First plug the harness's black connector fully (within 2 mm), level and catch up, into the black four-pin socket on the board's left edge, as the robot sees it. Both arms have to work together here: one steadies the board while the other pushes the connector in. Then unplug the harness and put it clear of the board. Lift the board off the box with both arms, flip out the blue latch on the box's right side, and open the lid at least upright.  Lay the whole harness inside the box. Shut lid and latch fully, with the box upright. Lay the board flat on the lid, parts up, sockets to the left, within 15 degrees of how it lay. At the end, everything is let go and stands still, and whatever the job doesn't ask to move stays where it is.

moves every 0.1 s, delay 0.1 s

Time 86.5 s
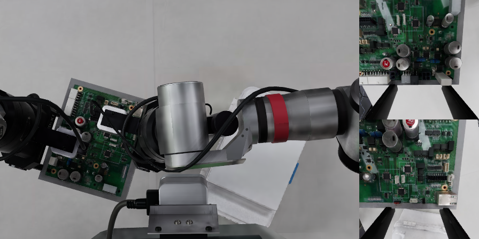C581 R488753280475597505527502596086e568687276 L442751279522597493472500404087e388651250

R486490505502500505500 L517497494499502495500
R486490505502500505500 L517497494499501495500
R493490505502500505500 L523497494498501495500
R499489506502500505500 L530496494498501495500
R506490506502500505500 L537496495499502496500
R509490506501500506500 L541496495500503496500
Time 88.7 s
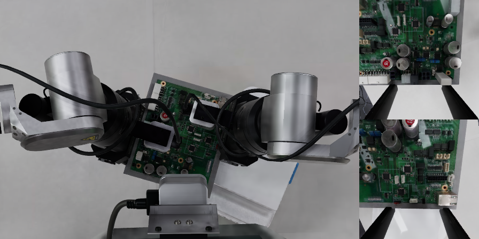C581 R526753282475597504527503596086e602674266 L479750281523597493472500404087e407668268

R484489507502500506500 L516495493499502495500
R484490507502500506500 L516495493499502495500
R484490508503499506500 L516495493499502495500
R484490508503499506500 L516495493499502495500
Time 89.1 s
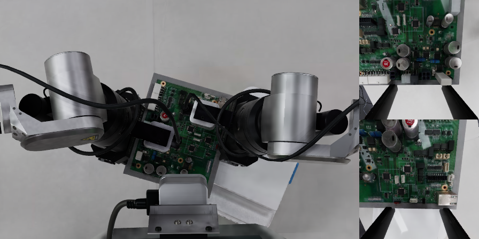C581 R526753282475597504528503596086e602674266 L479751281523597493472500404087e407668268

R484490507503500505500 L516495493499502495500
R484490507503500505500 L516495493499502495500
R484490507502499505500 L516495493499502495500
R484490507502499506500 L516495493498502495500
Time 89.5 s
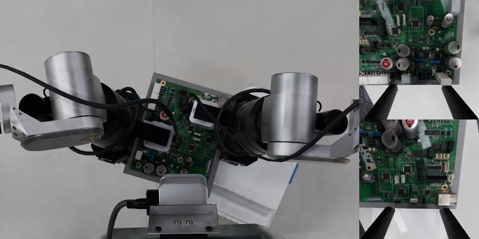C581 R526753282475597505528503596086e602674266 L479751281523597493472500404087e407668268

R484490507503500506500 L516495492498502495500
R485490507503500505500 L516494493499502495500
R485490507503499505500 L517494493499502495500
R485490507503499505500 L517494492499502495500
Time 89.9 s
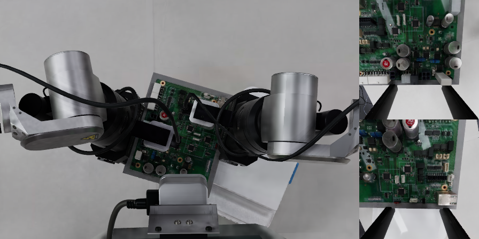C581 R526753282475597505528503596086e602674266 L479751281523597493472500404087e408668268

R492490507503500505500 L524494492499502495500
R499490506502500506500 L532494492499502495500
R505490506502500506500 L538494492499502495500
R508489507503500506500 L541494493499502495500
R508489506503500506500 L541494492498503496500
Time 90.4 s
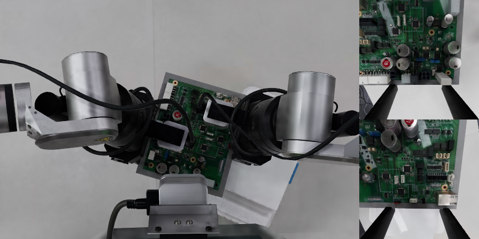C581 R533753282475597505528502596086e607670263 L486750281523597493472500404087e412670271

R508490505502500506500 L541495491498503496500
R507490503502500506500 L540495489499503495500
R506490502503501506500 L540495488499503495500
R505490500503501506500 L539494487498504495500
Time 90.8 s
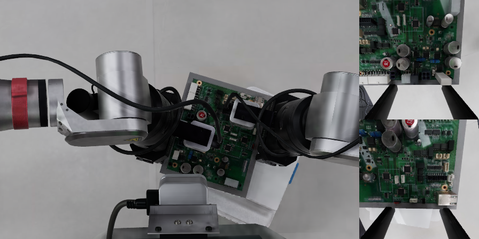C581 R544753282475597505529503596086e613664258 L497751281523597493471500404087e421673274

R505491499503501506500 L538494486498505495500
R504491497502502506500e510491484 L537494484498505495500e524511502
R504491495502502505500e510491484 L537495482498505495500e524511501
R504491497503502505500 L537495483498505495500
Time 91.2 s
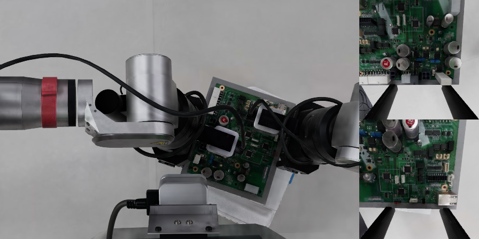C581 R553753278475597505532503595086e619659251 L507751279523597492468500405087e430676276

R504491498503502506500 L537494483498505495500
R503492498503502506500 L536495483498505495500
R502493497503502505500 L535496482498505495500
R494498501503501505500 L528500484498504496500
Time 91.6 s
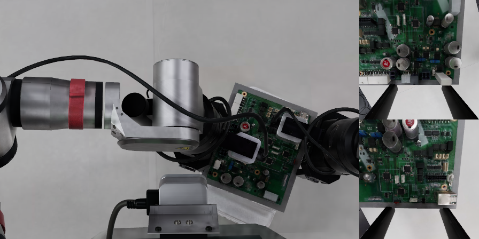C581 R563753274476597506536503593086e622653246 L516751277523597491464500407087e438678277

R487503504503501506500 L521505486498503496500
R483504507503500506500 L517505488498502495500
R482503507502499506500 L517504487498502495500
R482500508502499506500 L516501488498502495500
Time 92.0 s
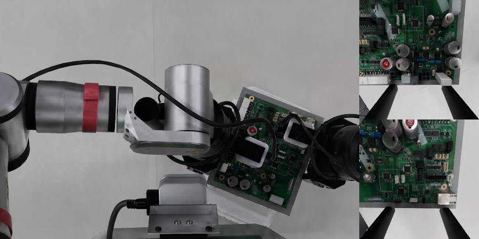C581 R565757273476597507537502593086e623654244 L518755276522597491463500407087e442680277

R481498508503500506500 L516500488498502495500
R481496508503500506500 L516497488498502495500
R481494508503500506500 L516495488498502495500
R481492509503500506500 L516494489498502494500
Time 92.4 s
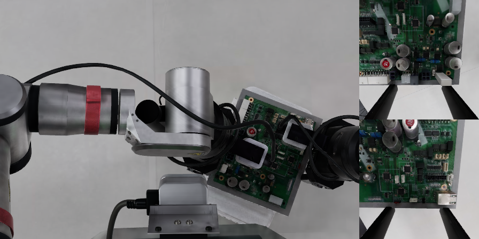C581 R565759272476597507537502593086e622655245 L518757276522597491463500407087e442681276

R481492508502500506500 L516494489497502494500
R481492508502499506500 L516493489497502495500
R481492509503499506500 L516493488498502495500
R481492509503500506500 L516493488498502495500
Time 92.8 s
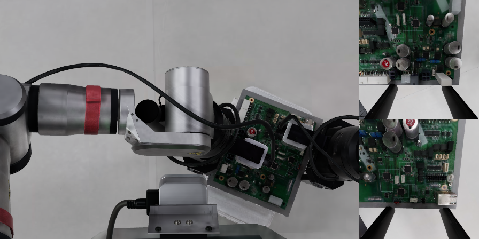C581 R565759272476597507537503593086e622655245 L518757276523597491463500407087e442681276

R481492509503500506500 L516493489498502495500
R481492509503499506500 L516493488498502495500
R485493507503500505500 L512495491498502496500
R489494506502500504500 L508496493498501497500
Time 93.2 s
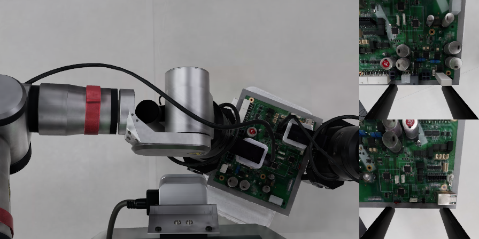C581 R565759272476597507537502593086e622655245 L518757276523597491463500407087e442681276

R493495505501500503500 L505497496499500498500
R497496505501500501500 L501499499499500499500
R503495502 L496497502
R509494499 L490496504500500500500
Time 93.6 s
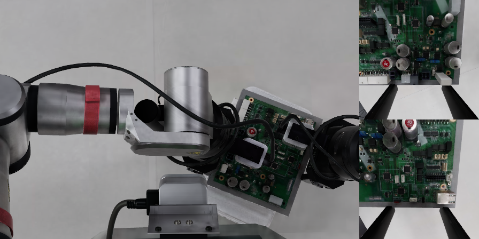C581 R565758273475597507537502593086e622654244 L518757276523597490463499407087e441681276

R517488500 L482488506
R520481502 L478479506
R524473507 L474472506
R528469508 L471469506
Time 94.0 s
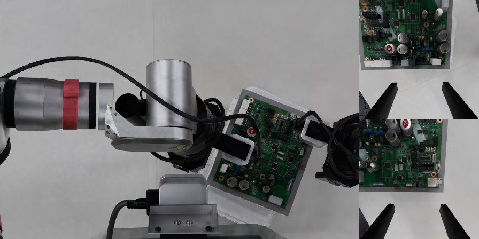C581 R572752273475596507536502593086e624645242 L511751277523597490463499407087e434677277

R522476507 L478477506
R514484506 L485485505
R506492504 L492493502
R502497503 L497497502
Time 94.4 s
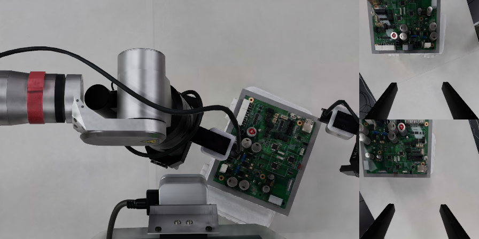C581 R580743276475596507537503593086e624635239 L503743278523597490463500407087e426671277

hold
hold
hold
hold
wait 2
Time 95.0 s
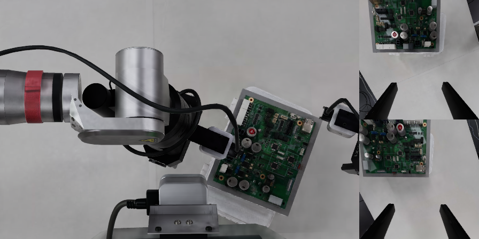C581 R580743276475596508537502593086e624634238 L503742279523597490463500407087e425671277

hold
hold
hold
hold
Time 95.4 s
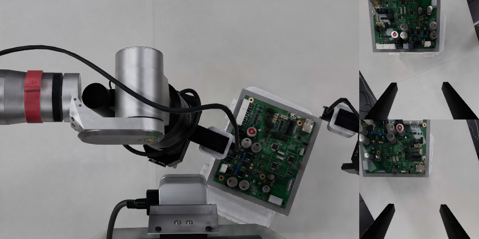C581 R580743276475596508537502593086e624634238 L503742279523597490463500407087e425671277

hold
hold
hold
hold
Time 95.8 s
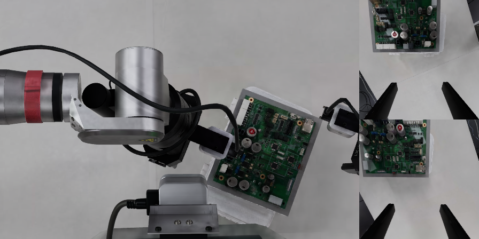C581 R580743276475596508537502593086e624634238 L503742279523597490463500407087e425671277

hold
hold
hold
hold
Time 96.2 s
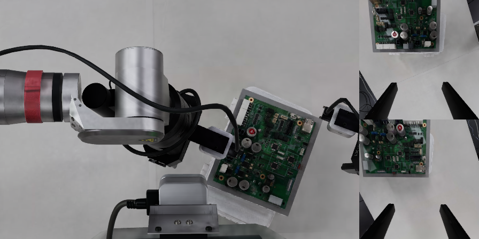C581 R580743276475596508537502593086e624634238 L503742279523597490463500407087e425671277

done
